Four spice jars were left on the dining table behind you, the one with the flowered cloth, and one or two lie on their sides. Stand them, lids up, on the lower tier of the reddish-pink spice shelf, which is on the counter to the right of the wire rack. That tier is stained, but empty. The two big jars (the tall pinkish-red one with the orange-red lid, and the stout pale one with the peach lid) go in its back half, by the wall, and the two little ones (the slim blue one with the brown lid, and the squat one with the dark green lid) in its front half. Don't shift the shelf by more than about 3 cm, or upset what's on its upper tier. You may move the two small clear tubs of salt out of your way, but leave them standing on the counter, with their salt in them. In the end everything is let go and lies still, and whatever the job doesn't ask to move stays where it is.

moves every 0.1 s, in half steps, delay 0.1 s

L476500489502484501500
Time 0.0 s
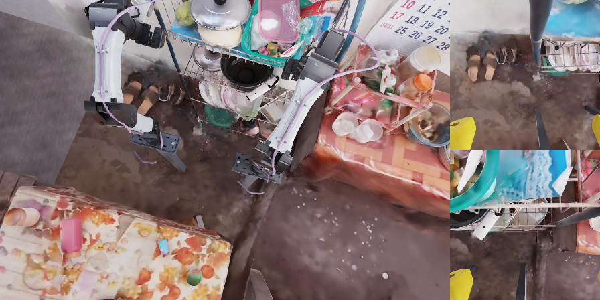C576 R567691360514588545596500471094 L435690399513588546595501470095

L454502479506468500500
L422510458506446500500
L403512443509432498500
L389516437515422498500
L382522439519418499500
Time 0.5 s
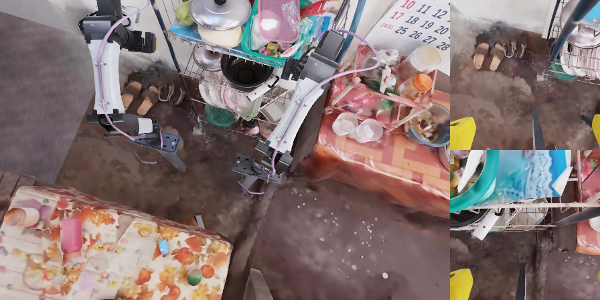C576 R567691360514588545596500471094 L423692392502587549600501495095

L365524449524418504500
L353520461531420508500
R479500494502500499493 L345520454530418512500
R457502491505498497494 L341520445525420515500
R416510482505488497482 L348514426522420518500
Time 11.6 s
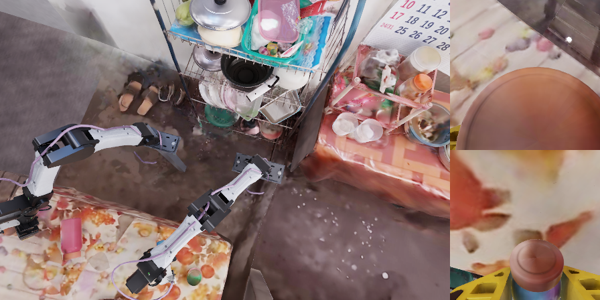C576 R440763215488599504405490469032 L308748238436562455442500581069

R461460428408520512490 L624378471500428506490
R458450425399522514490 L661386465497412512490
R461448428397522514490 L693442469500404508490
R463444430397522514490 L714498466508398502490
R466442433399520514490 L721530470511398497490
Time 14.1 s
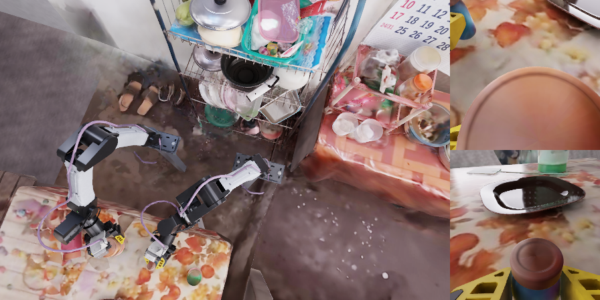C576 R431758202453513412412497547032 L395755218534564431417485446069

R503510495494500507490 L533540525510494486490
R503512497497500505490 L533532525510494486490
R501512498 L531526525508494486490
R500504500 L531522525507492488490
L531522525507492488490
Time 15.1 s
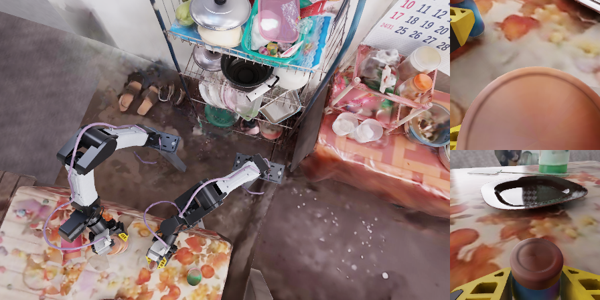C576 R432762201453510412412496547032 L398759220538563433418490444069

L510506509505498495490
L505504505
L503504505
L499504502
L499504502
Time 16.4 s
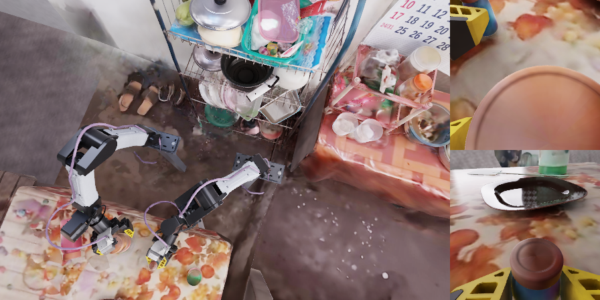C576 R432761201453510412412496547032 L400760221541564435419494442093

L493498496
L489482501
L486466505
R500502500501500498531 L484452521
R500500500501500498531 L485436533499498502500
R499482504498500501527 L471414548499500502500
R500464508497498503500 L465406559501500502500
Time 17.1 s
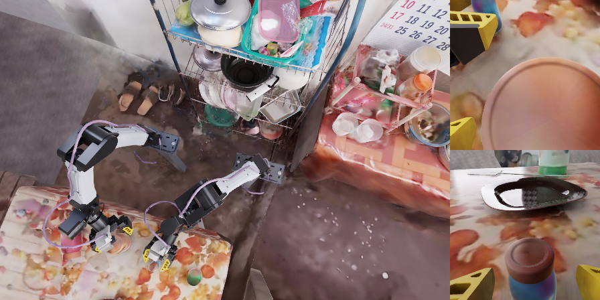C576 R432761201453510412412496547061 L399757225541565436419495442093

R511456528 L450416561514510510500
R521448547497500503500 L438428560527518516500
R510440579498516501500 L426466544551530524500
R489430601498532499500 L415498533570540531500
R448438615502558492516 L405506528579546538500
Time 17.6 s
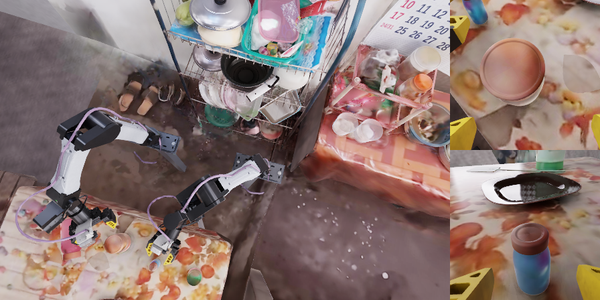C576 R435760209450513414413498550062 L386743231528576441414493450093

R413448622506578485516 L404510532585550537500
R397452607504582485519 L409502538585550537500
R399460599504580485512 L407488537580550540500
R421464570501560490512 L414482535573546538500
R442462547497542495506 L423482533567540535500
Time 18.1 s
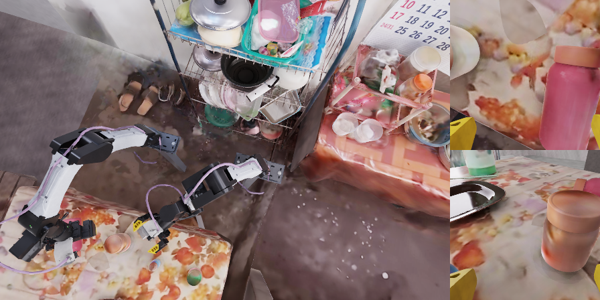C576 R420751226421518441440499580090 L367740227495596473405487471093

R466468532497524497500 L441488528553532527500
R482472522496514499500 L454492523542526520500
R490470516498508499500 L469496514527518514500
R491468512498506501500 L475494500514512510500
R491466510497504503500 L488496505511508507500
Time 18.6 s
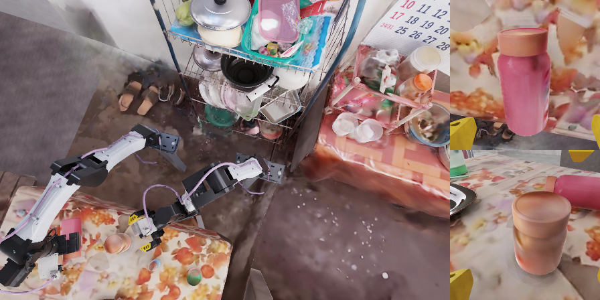C576 R415751230415521452451500587094 L355739223478598495404478483093

R492462508495504505500 L495496511509506505500
R494464507495502505500 L500498516509504505500
R495476505 L500498515507502504500
R499494502 L499500512507502504500
R502506501 L499500512507502504500
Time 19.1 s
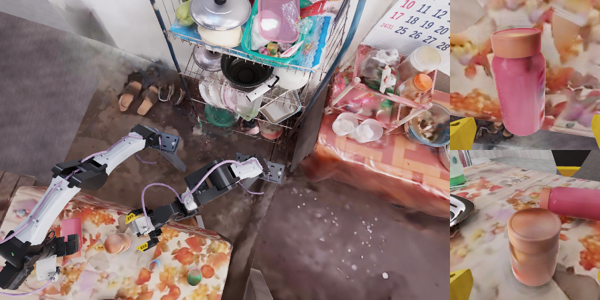C576 R414745231413517453453501588094 L354738223477597497404477484093

R502508499 L499498510505502503500
R502508499 L500498508
R502506499 L500498506
R502506499 L501498504
R502506499 L501496502
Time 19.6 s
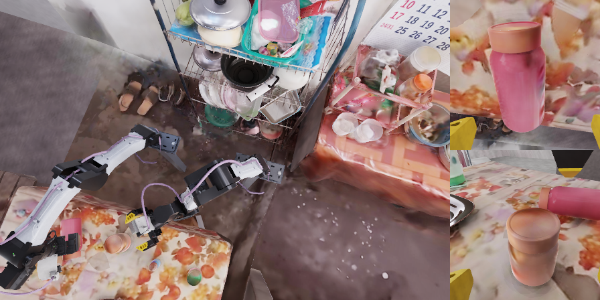C576 R414746231413518453453501588094 L354739224476597500404476484093

R502506499 L500494500
R502506499 L501494498
R502506501 L499492498
R502506501 L499492498
R502506501 L499492498
R502506501 L499492498
R502504501 L501492498
R502506501 L499492498
R502504501 L499492498
R502504501 L499492498
R502504501 L499492498
R500504500 L501492498
R502504501 L501494498
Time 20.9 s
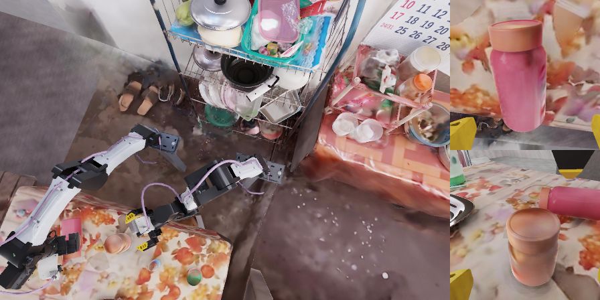C576 R414746231413518453453501588094 L354739225476597500404476484093

R500504500 L500496500
R500504500 L501496498
R487538494504500493500 L501514498506502502500
R474572489506500485500 L503536497514504504500
R456580478506500485500 L501564490517504505500
R443568472503498488500 L502604486524502502500
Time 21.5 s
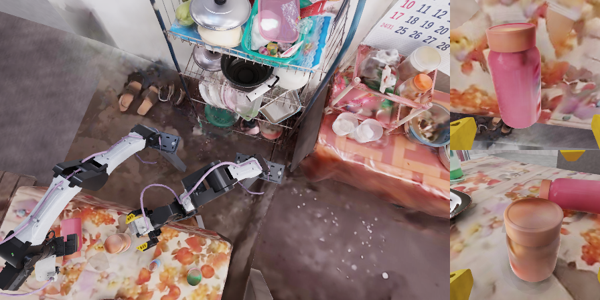C576 R412752230414521454453501588094 L354736223473596498405473485093

R441542472 L492628490523502500500
R441526472 L483628493516502500500
R447522475 L474596503508504502500
R449526474 L467572506501504504500
R458512480500500500500 L475564508501504502500
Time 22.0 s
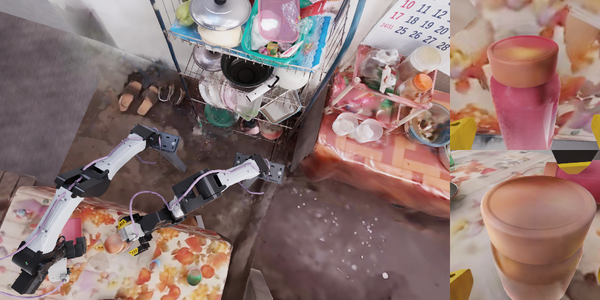C576 R401759225415523453452502588094 L354751221473596505405474483093

R467498485499500502500 L483556510504502501500
R472480488497502503500 L489546510506500500500
R472470488497502505500 L495548511509500498500
R477478492 L496544514509500498500
R487490494 L496542514511500499500
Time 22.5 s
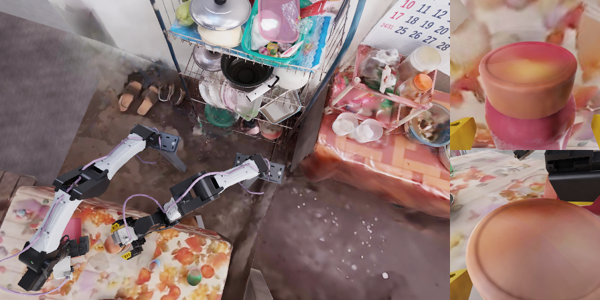C576 R395757221414520453452502588094 L353757221473596506405474484093

R492500498 L496542515511500499500
R492502498 L494538513509500498500
R493500496 L494538515509500498500
R493500496 L496538514509500498500
R494500498 L497536512509500498500
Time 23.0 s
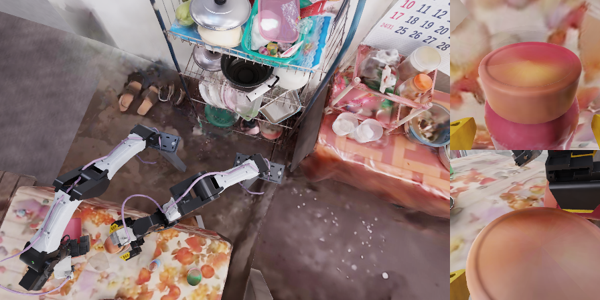C576 R395756221414520453452502588094 L353758222473596507405475484093

R496502499 L497530510507500498500
R498506499501500498460 L498524508507500498460
R500506500500500500460 L498516506504500499460
R500502500500500500460 L499506504502500499460
R500502500500500500460 L501506504502500499460
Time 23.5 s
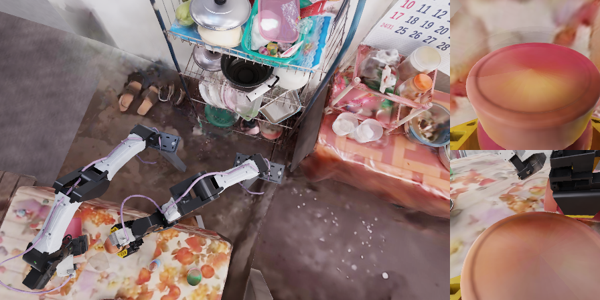C576 R394756221414520453453502588069 L353761223473596509405475483071

R500502500500500500460 L501506502502500499460
R500502500500500500460 L501506502502500499460
R502482501 L505486512505500497490
R503464503501500498490 L509466519507500496490
R503452503 L505454512505500497490
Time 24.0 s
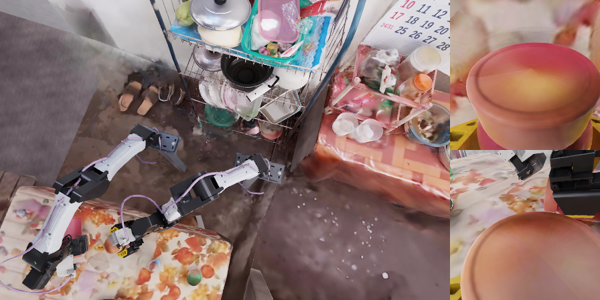C576 R394756221414520453453502588069 L353761223474596510405475483071

R502440501500500500490 L501442502500500500490
R502442501 L499444496
R500442500 L500450494493500502490
R500442500498500508490 L503460497
R500442500498500508490 L502460494495500503490
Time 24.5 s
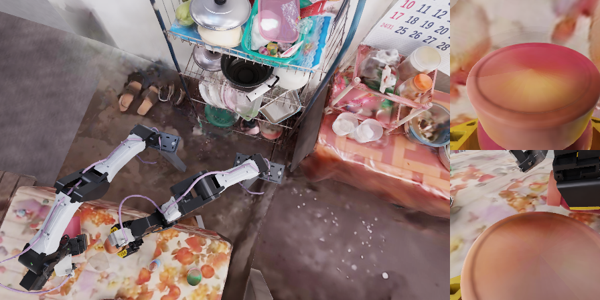C576 R395756221415523454453502588069 L353759224475596513404478482071

R500442500496500507490 L500462494493498502490
R500442500496500507490 L500462492493498504490
R500444500495500509490 L502468494493500502490
R496446499495500511490 L502468494493500502490
R494454498495500511490 L502470494493500502490
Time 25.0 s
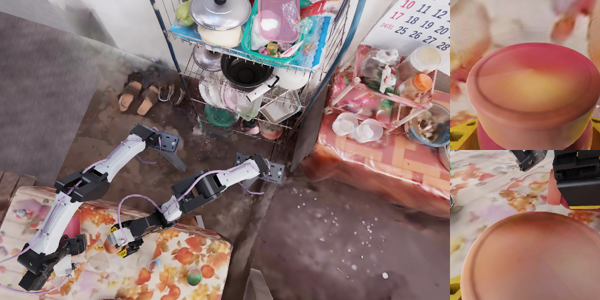C576 R395754221415525454453502588069 L353758224475596513404478482071

R496470499496500507490 L500470494493500502490
R498484499498500506490 L497472495495500505490
R498492499 L497476495495500503490
R498494499 L499486498
R498494499 L498496499
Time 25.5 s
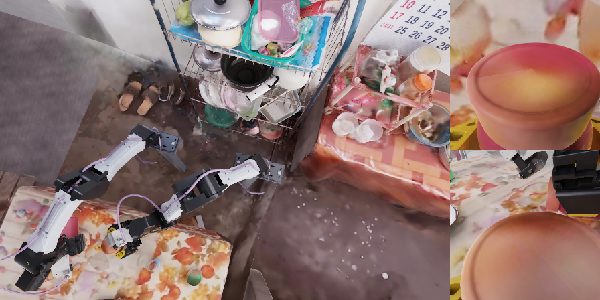C576 R395750221414522453453502588069 L353755224475596511404477482071

L500504500
L500508500
L500506500
L500506500
L500506500
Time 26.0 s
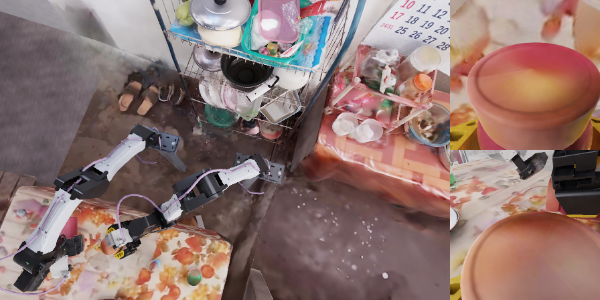C576 R395749221414520453453502588069 L353754223474596510404476483071

L500506500
L500506500
L500506500
L500506500
L500506500
L500506500
R505490503501500496490 L500506500
R508474508505500491490 L500506500
R513434520505502491490 L500506500
R517396529505502491490 L500506500
R525366554503506495490 L505484483483494495490
R532360575503510495490 L512462464465488493490
R548384600504514493490 L525442453448480486490
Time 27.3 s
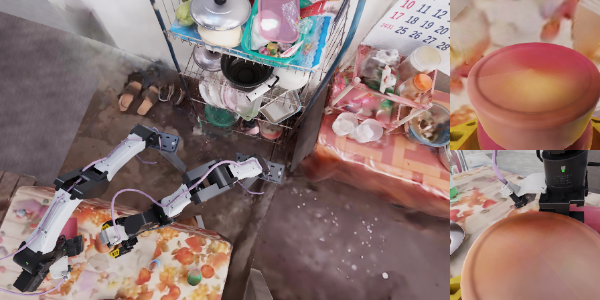C576 R397730227413521455455502589069 L353754223476597508404477482071

R557410613505516489490 L530412444431474486490
R572440619506518485490 L545400442416468482490
R582454619507518483490 L559408443409464478490
R594462619507518483490 L574422449406460473490
R603466617506518485490 L582430450405458468490
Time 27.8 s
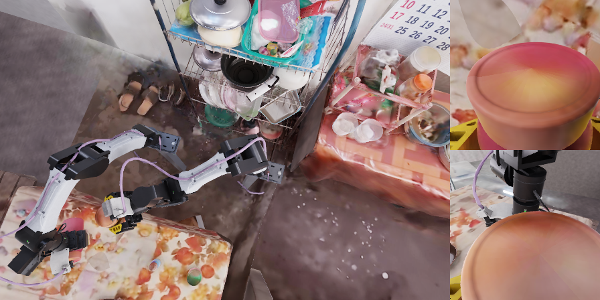C576 R410704250408519466465502594069 L363746223492597475404486475071

R612480615506520485490 L584430450403456470490
R616494614507522483490 L585420453401456469490
R621516613505524481490 L585410454396454470490
R622530616505526481490 L586400459394454471490
R624550616503530480490 L586398465396454472490
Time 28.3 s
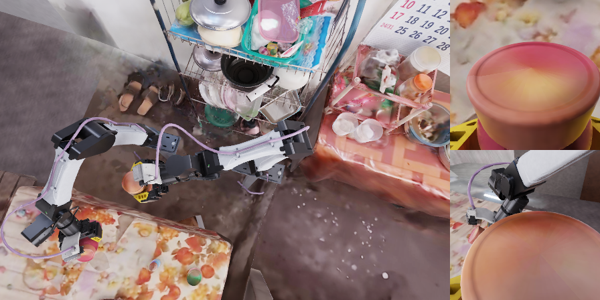C576 R436692277403518481481501598069 L380743223524572435408495461071

R623564614504532478490 L588396474398454472490
R619578611502536478490 L584418479408458471490
R617588610502538478490 L580438486421462470490
R614598614500544477490 L570446492432466476490
R612604613497550479490 L564450494441468482490
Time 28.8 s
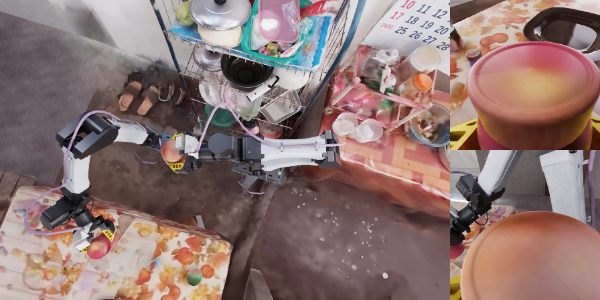C576 R462698302402518508509500600069 L393739222545535418413495450071

R606598613497556481490 L552468499454474488490
R603590617494562482490 L547482502463476492490
R601570625493570481490 L534494503470480496490
R604554629492576483490 L524502502473484499490
R613534619491578487490 L517518505482488499490
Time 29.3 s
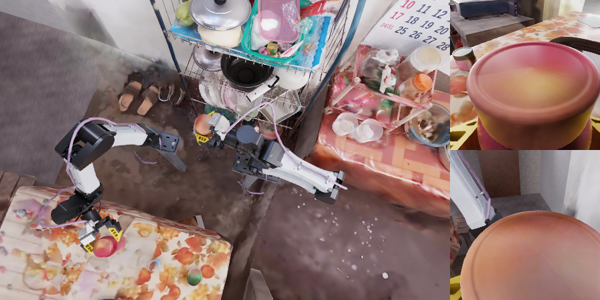C576 R483706326414517549549500587069 L397741221551521417416495447071

R621524611492578492490 L515532506488490497490
R632516594491578494490 L516520509490490499490
R640510579493578496490 L516504509488490499490
R646508558493576496490 L516492509485490502490
R650504544492576498490 L516494509482488504490
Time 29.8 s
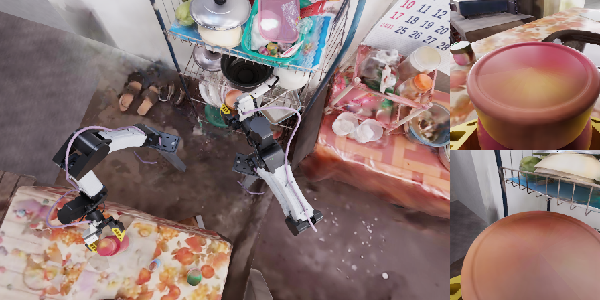C576 R511707348458518589591500542069 L397747221552519417415496447071

R653504525492576498490 L518504509487488503490
R653502508492576500490 L518508511490490499490
R654498490494576500490 L518500511489490501490
R653494479494574500490 L518500511492490500490
R652482475498570501490 L518500511492490500490
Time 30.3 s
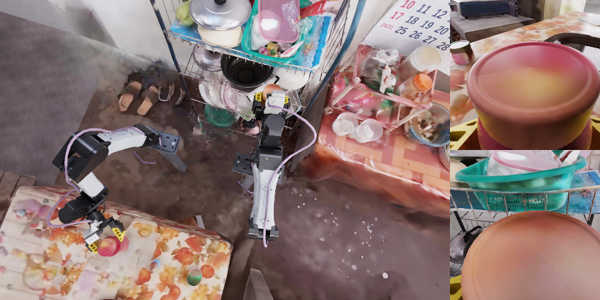C576 R546708352517519597598500483069 L397748220552518417416494446071

R649470476500566500490 L518500511492492500490
R651454485501556496490 L518500511492492500490
R656438490504546493490 L518500511494492500490
R662430500507534489490 L516500510494492498490
R666430505508524486490 L512500507496492499490
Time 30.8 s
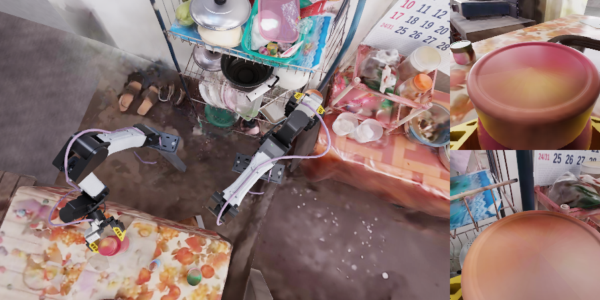C576 R581706345562525574577499436069 L398748221553516417417493445071

R664446513507510483490 L509498505
R663458517507502481490 L505498503
R662478514505494481490
R660496514505488481490
R652512514506482479490
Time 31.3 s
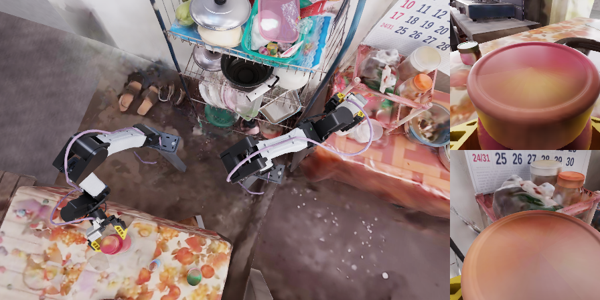C576 R620710343573528563566498425069 L399749222556515418418493443071

R645532514506480479490
R627562511503476480490
R615582510503474482490
R596602503505472483490
R583618498504472485490
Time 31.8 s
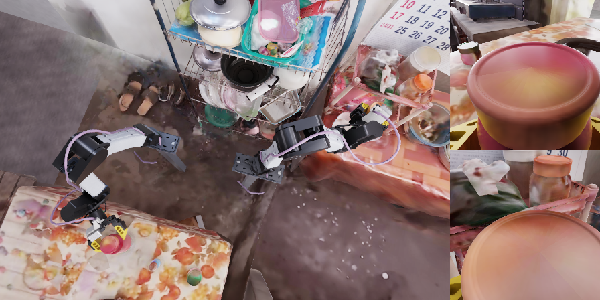C576 R647730341569526568571496429069 L399749222556515418418493443071

R562628492505474489490
R546634490504476493490
R529612500503480497490
R519592507504482499490
R513560520504484501490
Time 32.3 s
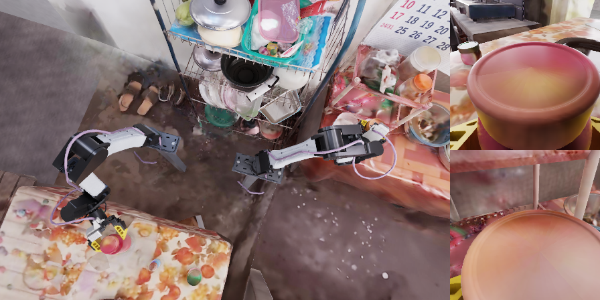C576 R657755336564525573576497434069 L399749222556515418418493443071

R514542526504486501490
R504530522503488503490
R497526520503490505490
R489530518502490509490
R487532517501492511490
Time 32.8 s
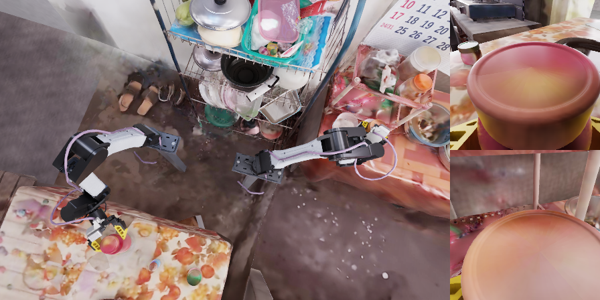C576 R661757337563522575577495437069 L399749222556515418418492443071

R488532515501492511490
R488532515501492511490
R490530514502494509490
R492524508500496508490
R495514503500498506490
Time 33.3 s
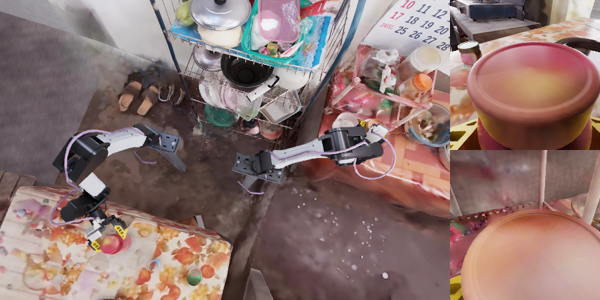C576 R660761339560524577579498439069 L399749222556515418418492443071

hold
hold
hold
hold
hold
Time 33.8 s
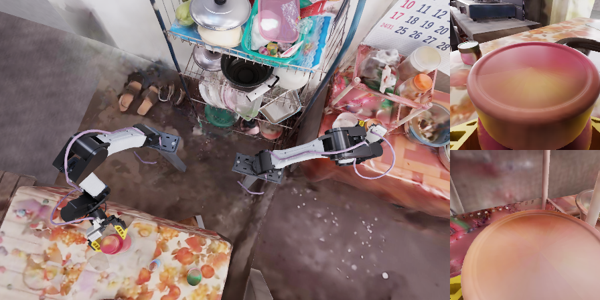C576 R659762339559524577580499440069 L399749222556515418418492443071

hold
hold
hold
R514492518505498495490 L498500499500502500524
R527488538510496492490 L500498500500502500524
R538486560515494490490 L497488503500500500521
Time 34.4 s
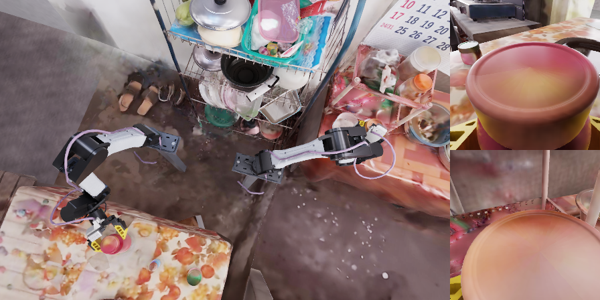C576 R660761340559524577580499440069 L399748222556515419418492443083

R540486575518492488490 L495480509
R539486572518492488490 L488480528502498499500
R539486562516496488490 L481486547
R537488554516498488490 L475490562505498495500
R536492549515500490490 L469494570508498494500
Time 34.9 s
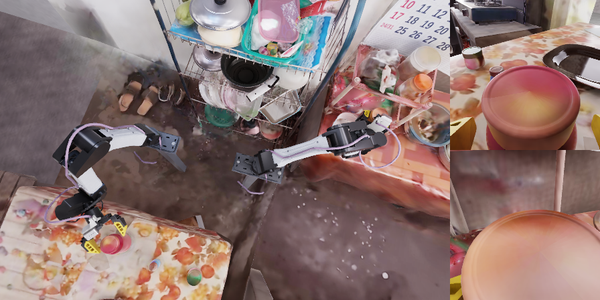C576 R668762354554514583584500446069 L397742224556514419419491442093

R536500549515500490490 L467494560510502494500
R536506549515500492490 L466492549512506495500
R535514547512502493490 L456494532526522495500
R535520547510502494490 L446496525539536494500
R534530544506504500490 L441498526553556494500
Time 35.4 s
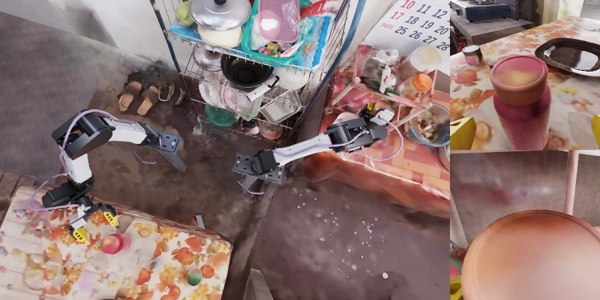C576 R675765364550505586586500450069 L389738233550519416415495448093

R536538543503506503490 L439502533563570490500
R535544540498508508490 L439502548565580489500
R537550541495508509490 L440508561564586484500
R537548541491510512490 L444512578559590483500
R538546543489510511490 L445516591555592482500
